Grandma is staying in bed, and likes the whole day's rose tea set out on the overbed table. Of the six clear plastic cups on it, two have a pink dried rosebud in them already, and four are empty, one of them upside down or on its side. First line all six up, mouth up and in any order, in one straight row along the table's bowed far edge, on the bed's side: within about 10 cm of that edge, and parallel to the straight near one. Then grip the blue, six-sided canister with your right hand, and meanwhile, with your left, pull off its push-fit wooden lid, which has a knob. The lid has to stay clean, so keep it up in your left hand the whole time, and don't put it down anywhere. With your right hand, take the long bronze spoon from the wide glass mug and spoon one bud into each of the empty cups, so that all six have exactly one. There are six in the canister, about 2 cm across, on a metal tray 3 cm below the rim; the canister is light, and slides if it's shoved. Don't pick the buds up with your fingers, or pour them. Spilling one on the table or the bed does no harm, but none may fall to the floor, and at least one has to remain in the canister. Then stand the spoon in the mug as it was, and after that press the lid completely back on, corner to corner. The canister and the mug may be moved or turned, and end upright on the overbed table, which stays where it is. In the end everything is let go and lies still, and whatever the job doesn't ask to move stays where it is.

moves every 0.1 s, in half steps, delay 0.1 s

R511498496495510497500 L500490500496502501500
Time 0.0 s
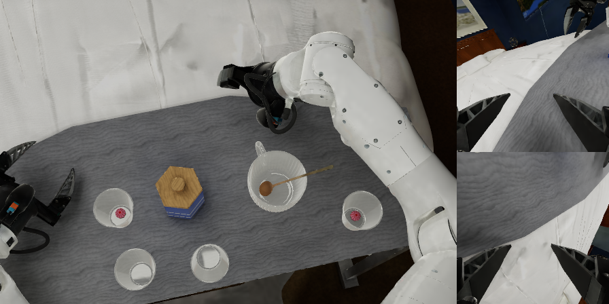C570 R506736368449582526416446504082e583687285 L421735332537535586576542450082e445724215

R522494493487520495500 L500478500492504500500
R536486487479530491500 L500458500489508502500
R548482486474540488500 L502450498485510503500
R550478484472542488500 L505450497485512505500e428498509
R550478484472542490500 L508454493487512503500e418494501
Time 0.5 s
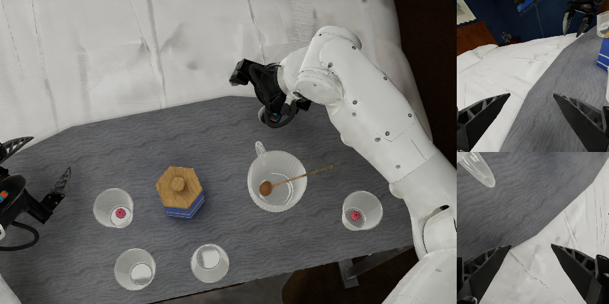C570 R516735364464591521419458541082e584684286 L422726332542546578572535440082e437723218

R548478486473544490500 L514466485485512505500
R550480486474544488500e508460518 L518468481483512504500
R550480486472542488500e508454520 L521474478483512502500e431484497
R560478488472544486500 L522478476485512503500e425478488
R556478488475544493500 L527490469483512504500
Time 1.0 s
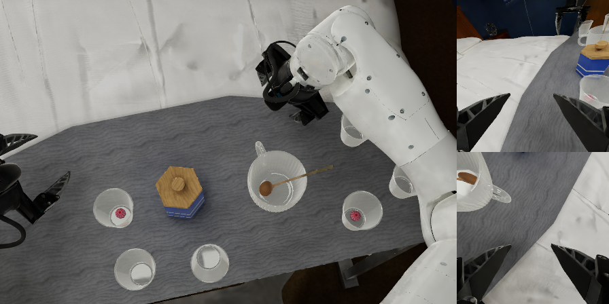C570 R529730359480598507440482578082e586677289 L427719326549558565565526428082e420720218

R555480483476544497500 L534492465483512504500
R569478484480546500500 L535496463485512503500e446476484
R573474485485546505500 L535498461485512503500e439472479
R576476480489548514500 L536506459481512504500
R579476476494548519500e562456434 L540502458481512502500
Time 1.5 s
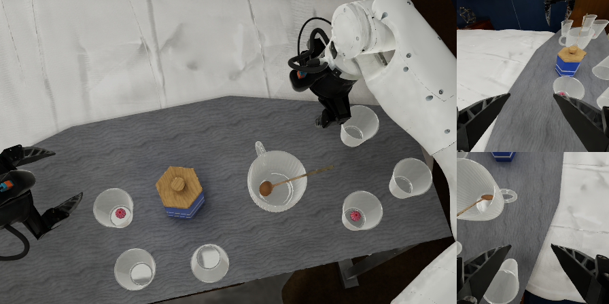C570 R543725354474597498477496597082e594666284 L436719316554568550556515419082e407715215

R586478474495548521500e565448420 L538500459483510502500e452470494
R592478473497550522500 L535500461483512502500e444462494
R588480472499548522500 L533502460483512504500
R586482470497546522500 L535500463485510503500
R566488478497534514500 L526500473489508502500
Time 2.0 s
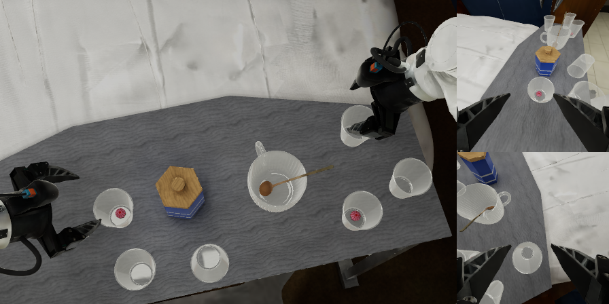C570 R561719348453588511521498598082e606656267 L445719306557575533548502413082e397708215

R549494484497522505500 L516500483493506503500e463468500
R519498490497510503500 L506500491e468472497
R509500496 L499502496
hold
hold
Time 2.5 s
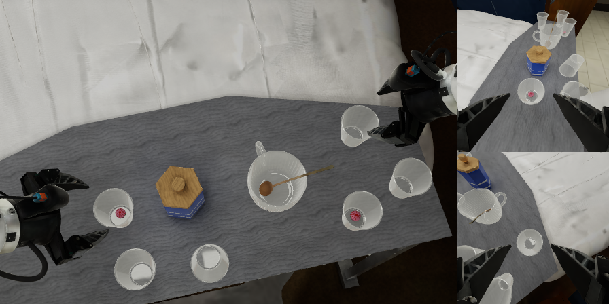C570 R567718346452587515530500595082e608651260 L447719304557577530546500411082e393705215

R496516499 L507512506
R489530502 L512524509
R479546502 L521538515
R474554505 L527548518e497498503
R475552503 L528546514e493494503
R479546504 L521542509
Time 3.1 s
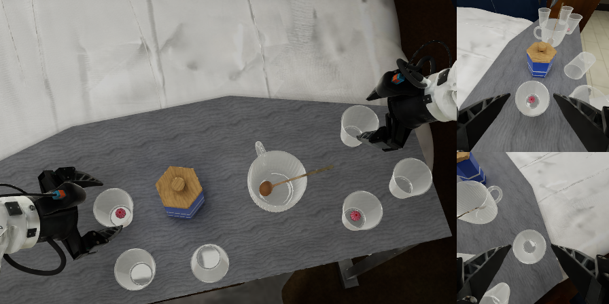C570 R563728347452587515530500595082e608653263 L452728307557577530546500411082e394706216

R485532503 L517528506
R489520502 L511518505
R495510503 L503508503
R500504502 L502504502
hold
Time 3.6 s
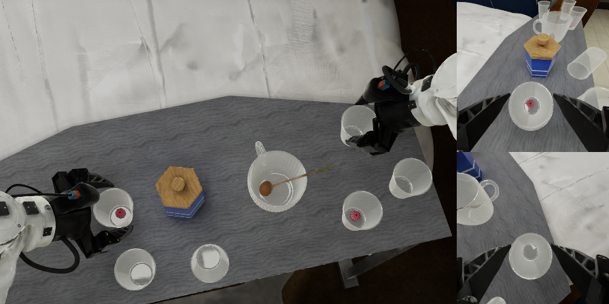C570 R561732347452587515530501595082e607655265 L455732308557577529546500411082e395707216

hold
hold
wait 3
R500500500500500500480 L500500500500500500480
R500500500500500500480 L500500500500500500480
R500500500500500500488 L500500500500500500488
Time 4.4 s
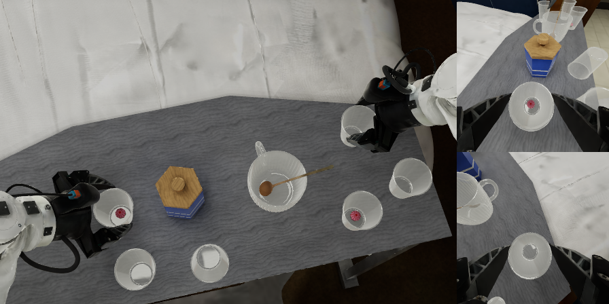C570 R561733348452587515530500595069e607655265 L455732308557577530546500411069e395707217

R500500500500500500493 L500500500500500500493
R500500500500500500494 L500500500500500500493
R500500500500500500494 L500500500500500500493
R500488500 L500488500
R500476500 L500476500
R500462502 L500462498
R500454502 L498456500
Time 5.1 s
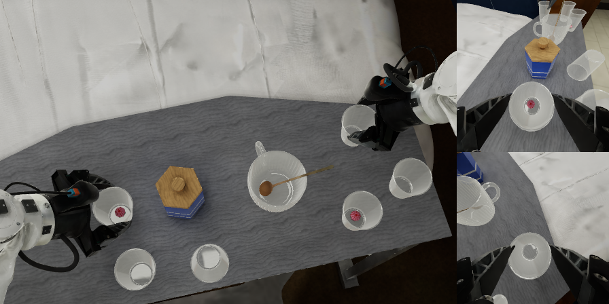C570 R561729347452587514530501595069e607655264 L455728308557577529546500411069e394706218

R502470502 L498472500e481482510
R502488502 L500490500e485486501
hold
hold
hold
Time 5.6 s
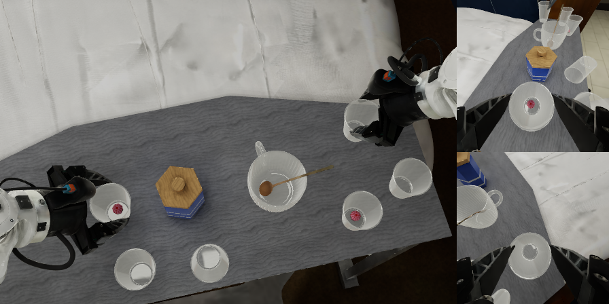C570 R561725347452587515530501595069e607654264 L455725308557577530546500411069e392703221

R487480501502500500504 L493482505
R475462503502500500490 L487466512
R426468509502498500504 L460472541
R384484514 L437484564
R356494514 L426494576e470458545
R358496514 L426498578e469454547
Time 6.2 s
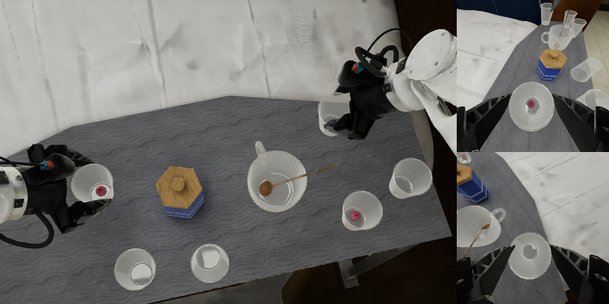C570 R542721349453587515531500595069e604659270 L445719319558576529545500411069e389699228

R356496514 L421502579
R356496514 L424500576
R371514511 L447528556
R388536506 L468556536e501494515
R436552502 L489560514e498496502
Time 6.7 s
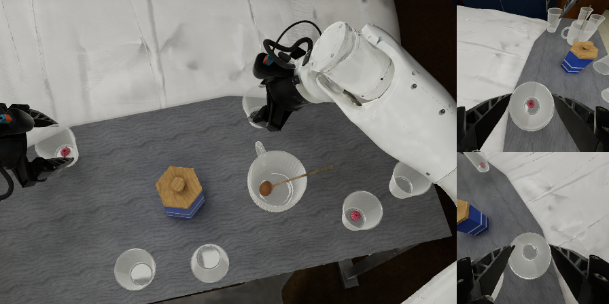C570 R510724353453587516530499595069e594669284 L430725335557576530546501411069e386693238

R474558496 L491544502
R497544497 L498526500
R499528496 L500520498
R500512500500500500514 L502512498500500500514
R500506500500500500513 L500506498500500500513
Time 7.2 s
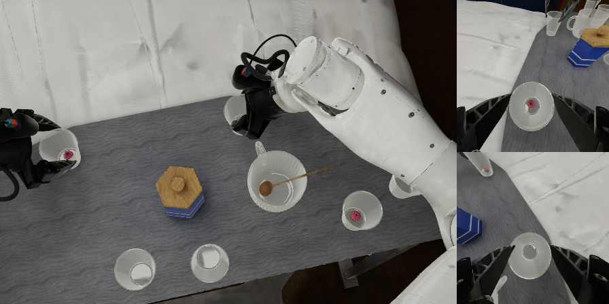C570 R507732353452586515530500596072e590674286 L428732336557577530546500411072e386693238

R500502500500500500509e501488504 L500502498500500500509e492490498
Re501488504 Le492490498
R503500503
hold
hold
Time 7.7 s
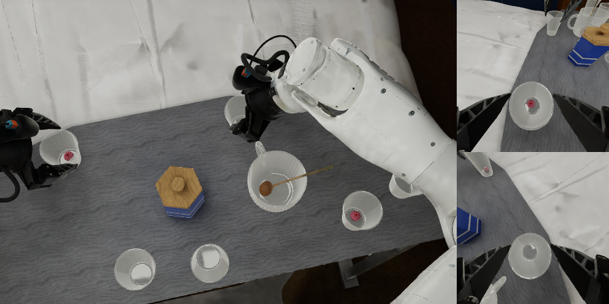C570 R507732353452586515530499596081e590673286 L428732336557577530546501411080e385692237

hold
hold
hold
hold
hold
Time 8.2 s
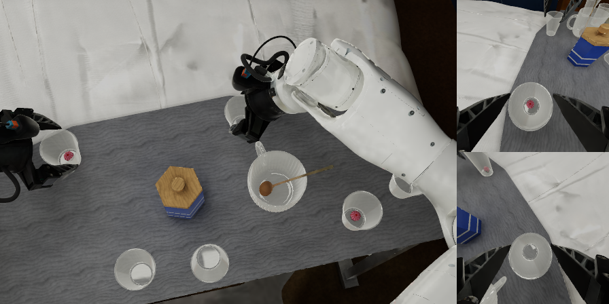C570 R507733353452586515529500596081e592672285 L429732336557577530546500411080e384692237

R507478497 L497482497
R513456495 L493464492
R539448474 L502454470500508500500
R562452452 L515454450500514500500
R586474435 L534470430500518500500
R596488425 L547486416500522500500e475474454
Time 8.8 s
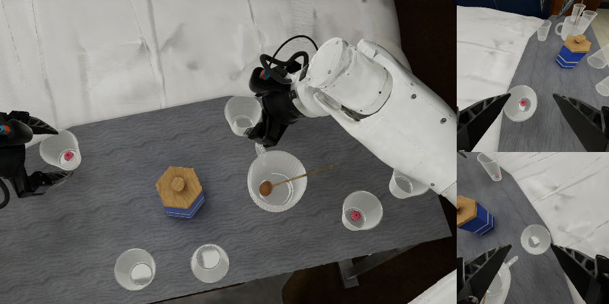C570 R517722344451586515529500596081e599663276 L431722326559577525538501408080e381688232

R603496420 L551496409498524500500e477472454
R603496420 L548498410498524502500
R603496420499504496500 L550494411500524500500
R606496419497504495500 L550492411500524500500
R606494417497502493500 L550494411500524500500
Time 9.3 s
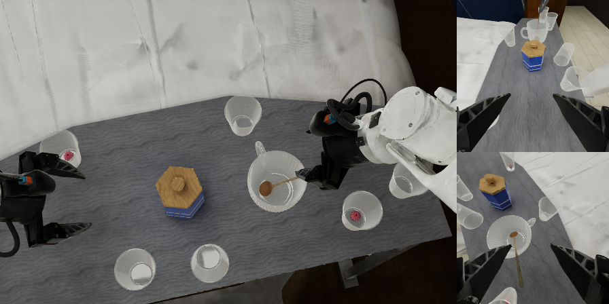C570 R540720324450585515529500596081e608641251 L445720303563577511517500402080e377682222

R604494416497502495500 L550494411500524500500
R599494419 L547494414500524500500
R594492424 L547494416500522500500
R569494446 L534494440498516502500e491474486
R547496465 L521496460498510502500
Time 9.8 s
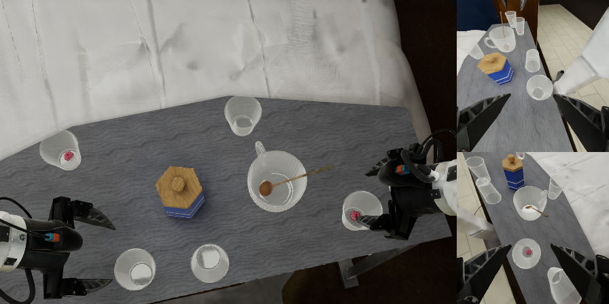C570 R562718306451586515529500596081e605623232 L457719282565576498498500400080e375677215

R520498482 L509498486
R510500494 L503500495
hold
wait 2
R496514501 L508514502
R489528504 L514526501
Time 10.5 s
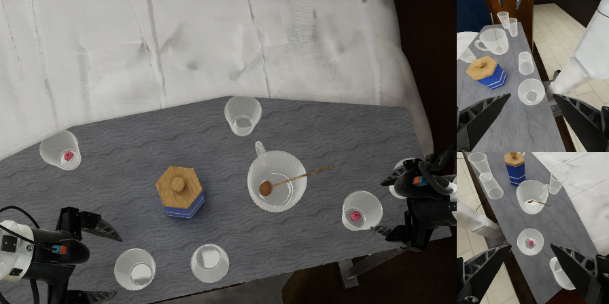C570 R565718304452586515530500595081e603622229 L458719280564577497496500400080e374676215

R480544506 L525538499
R476552505 L529548498
R475550503 L529544496
R477546503 L525540497
R483534502 L519528498
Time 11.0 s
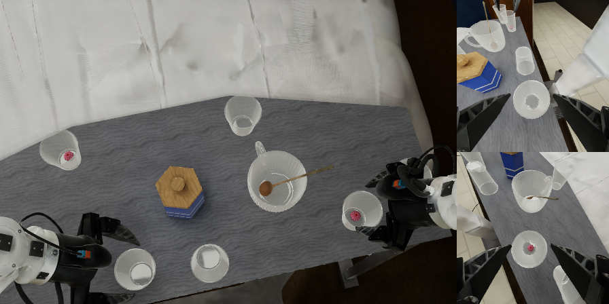C570 R560730306452587515530500595081e606626235 L465730280564577497496500400080e377682217

R490522500 L513518499
R496510499 L504508501
R498504498
R500502500
hold
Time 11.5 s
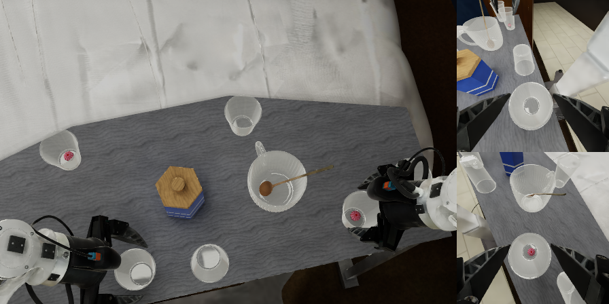C570 R559732306452586515530500595081e607628237 L466732280564577497496500400080e378685217

R500502498500500498481 L500502500500500500481
R500502498500500498481 L500502500500500500481
R498502498500500500489 L500500500500500500489
R500502500500500500493 L500500500500500500493
R500500500500500500493 L500500500500500500493
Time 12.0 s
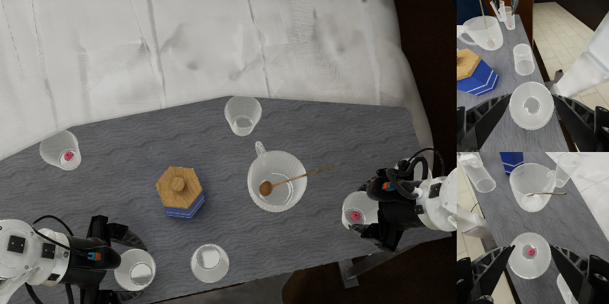C570 R559732306452587515530500595069e607627237 L466732280564577497496500400069e378684217

R500500500500500500494 L500500500500500500493
R500488500500500500504 L500488500
R500476500 L500476500
R500462502 L500462500
R499456504502500500490 L500456502
R499470504502502500504 L500472502
R501488504 L500490502
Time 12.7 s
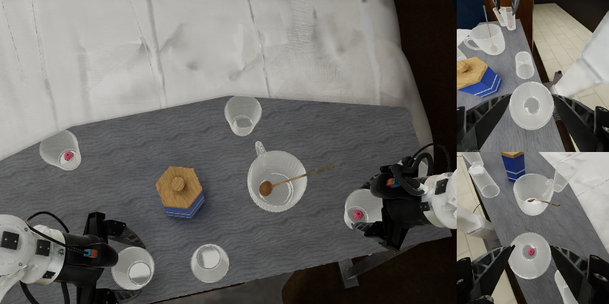C570 R559725306452587515530500595069e606626234 L466725280564577497496500400069e377684219

hold
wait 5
R506482520 L496482509
R514466540 L493464521
R508456577 L483470570
R497452600 L473486605
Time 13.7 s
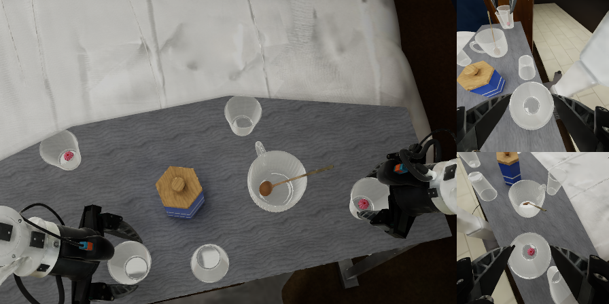C570 R561719314453587515531501595069e607630238 L464720286564577496495499400069e378684225

R465466613 L467496622
R442486616 L467498622
R422498614 L467498624e520486588
R418500615 L467498624e520474588
R411508608501496504500 L465500623
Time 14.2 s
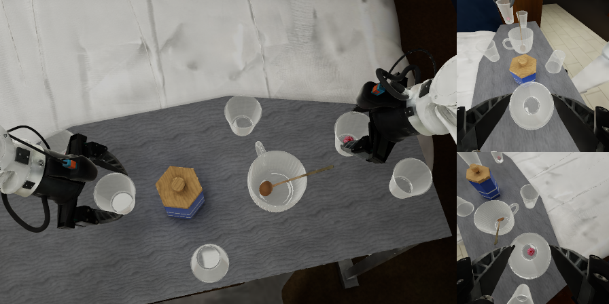C570 R551715343455588515532500595069e607649260 L456719316564576497495499400069e385686245

R404514600501496504500 L467500622
R398540564501496504500 L474524601
R398564535 L479546579e531480554
R430572509 L488556538e512484527
R459564499 L493550515
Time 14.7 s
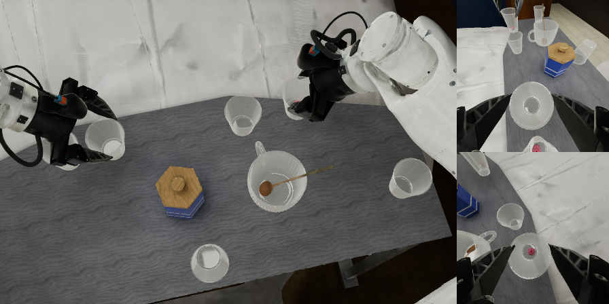C570 R530726358453587516530499595069e598668279 L450726339564577497496500400069e392682261

R484544499 L500536502
R495528497 L502526498
R500514498500500500514 L502514500502502500514e492486500
R500508498500500500513 L502508500500502500513e489480502
R498504498498500500509 L496502501500500502509
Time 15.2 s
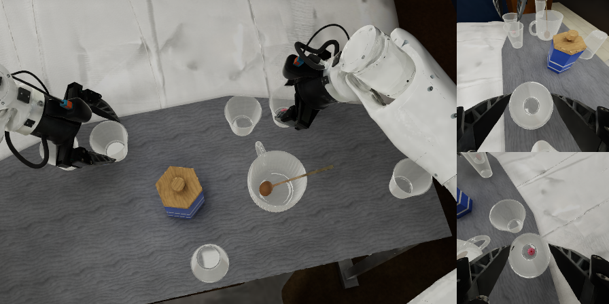C570 R528732358453587515530499595080e596671280 L450731339564576496495500400079e392681262

hold
hold
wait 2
R507480497 L492476500
R511458494 L484450500
R539448482 L501430478503494488500
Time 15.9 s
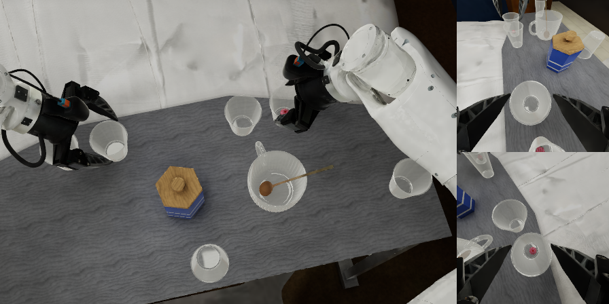C570 R529729357453587514530501595081e598669278 L448727339564577496495499400080e389679259

R563452465 L523428450505490479500
R591470450 L543464413504490474500e445504406
R601486442 L560490392502488472500e449512388
R608494438 L563508379500488471500
R608494436 L565504379502490470500
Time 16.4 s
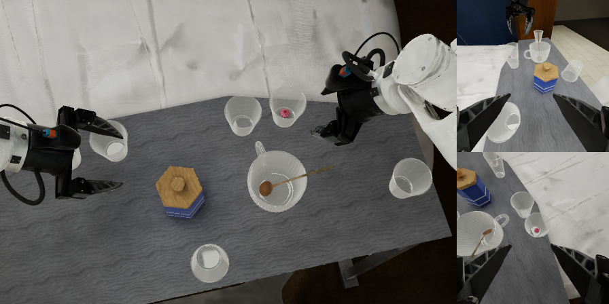C570 R548721345451586515529500596081e606654264 L460717319580559508508503400080e379678240

R608494436 L565502379502490472500
R608492436 L565502379500488471500
R608492436 L565506381500488471500
R606492435 L562510383500490471500
R602492438 L549538406498490471500e501494447
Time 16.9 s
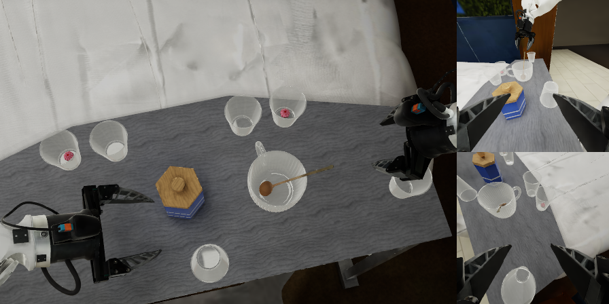C570 R573719329452586515529500596081e609635248 L476717291591535521520504402080e374675216

R599490442 L536564430498490473500e512528466
R573490459 L518564463496492481500
R549492474 L506554481497494487500
R521496488 L501528496499496494500
R507498497 L501512496
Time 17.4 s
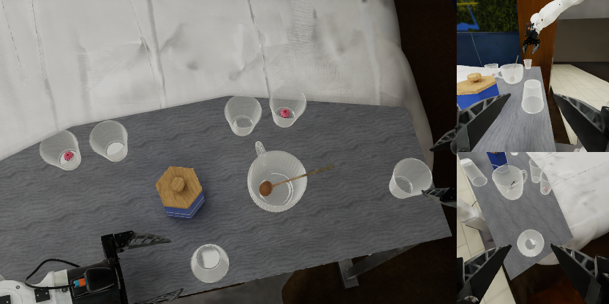C570 R588718319453587515530500595081e607627241 L481729281594520526527500404080e376678210

hold
hold
R493512503 L516508503
R489524506 L531514509
R480544506 L548518513
R474554507 L558522517
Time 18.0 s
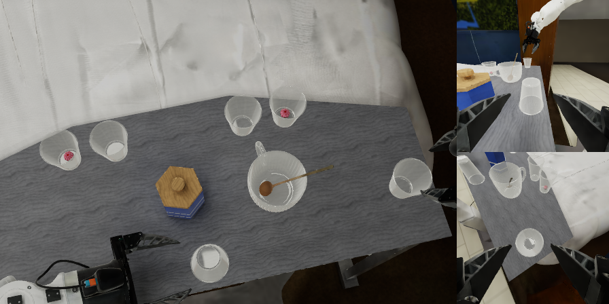C570 R587722321453587516531499595081e607629242 L486732283594521526527500404080e378684211

R472554504 L556520516
R475548503 L548518515
R484534500 L534512512
R488522499 L523508507
R494510501 L509504504
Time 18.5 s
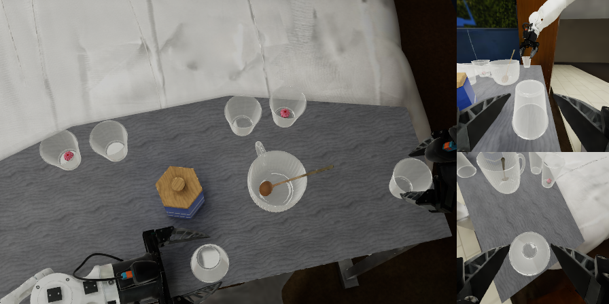C570 R582732322453587515530500595081e608633246 L497736286594520526527500404080e384694215

R496504499
hold
hold
R500502498500500500481 L500502502500500502460
R500502498500500500481 L500502500500500502460
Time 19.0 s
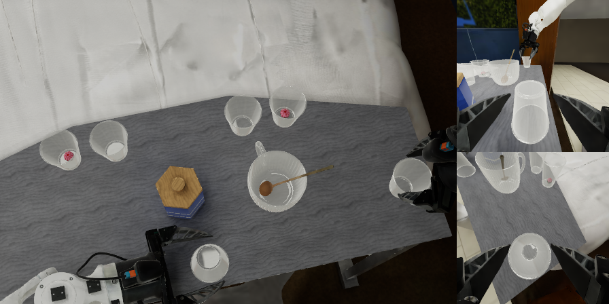C570 R582732322453587515530500595073e609633246 L497736286594521526527500404067e385695215

R500502498500500500489 L500500500500500500471
R500500500500500500493 L500500500500500500486
R500500500500500500493 L500500500500500500486
R500500500500500500493 L500500500500500500486
R500488500 L500488500
R500476500 L500476500
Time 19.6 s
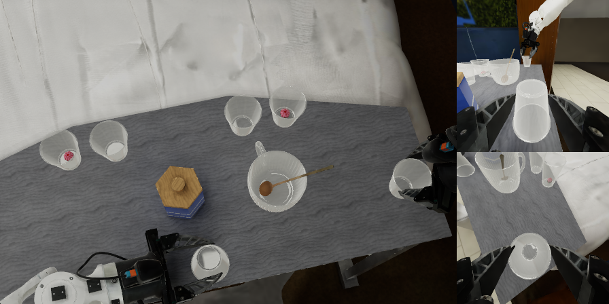C570 R582732321453587515530500595069e608633246 L498735286594521526527500404052e384695215

R500462502 L498462502
R499454504 L498458502
R501470504 L500472502
R501488504 L500490502
R500496502
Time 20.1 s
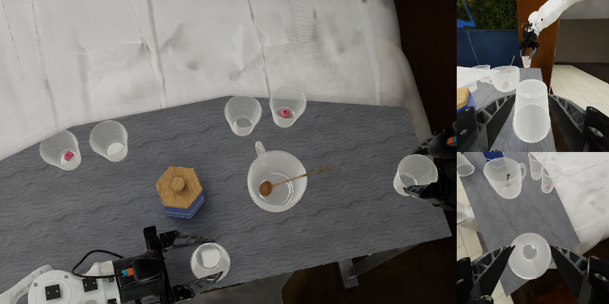C570 R582725321453587515530500595069e608630243 L498728286594521526527500404052e382692215

R500496502
R500496502
R500496502
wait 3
R493474503503500507490 L487494503515498505490
R487448505504500511490 L476488507530498511490
R475420511505500513504 L462480506548496517490
R460404514507500516500 L451472508560494523490
